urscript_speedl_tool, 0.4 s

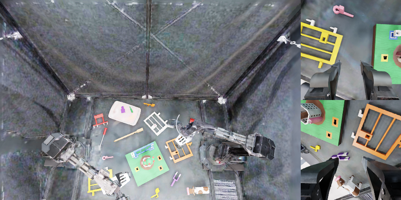R 209 1071 215, -23 93 -29, 73 36 58, 41. L -163 1124 41, -6 97 23, 88 -6 46, 39. Camera 1249, 3 90 44, 100 -3 0

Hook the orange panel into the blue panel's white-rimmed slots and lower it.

speedl(in_tool([-0.015, -0.003, 0.029, -0.15, -0.03, -0.40]), a=5) # right
rq_move(93) # right
speedl(in_tool([-0.010, -0.074, 0.078, -0.03, 0.05, 0.39]), a=5) # left
rq_move(100) # left
